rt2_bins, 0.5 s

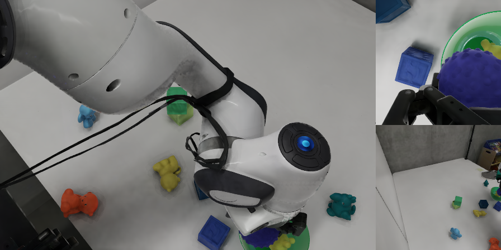R 533 -202 113, -1 0 -100, 49 -87 0, 80. Camera 283 -246 831, 38 38 -84, 71 -70 0

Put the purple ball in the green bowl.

0 128 128 115 128 128 128 139
